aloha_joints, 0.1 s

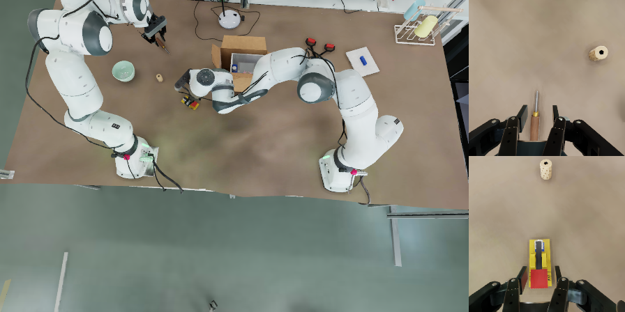R joints 45 58 34 -78 -54 144 43, 286 247 58, 21 34 -92, 85 -53 0, 46. L joints -13 20 8 -116 -13 134 136, 588 445 115, -4 -11 -99, -73 68 -5, 42. Camera -317 -10 1201, 26 1 -97, 6 -100 1
[-0.233, 0.354, 0.131, -2.026, -0.218, 2.338, 2.382, 0.48, 0.790, 1.007, 0.591, -1.356, -0.950, 2.515, 0.754, 0.52]

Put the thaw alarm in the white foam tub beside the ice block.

[-0.229, 0.438, 0.152, -1.872, -0.145, 2.270, 2.365, 0.48, 0.785, 1.003, 0.610, -1.352, -0.936, 2.496, 0.716, 0.52]
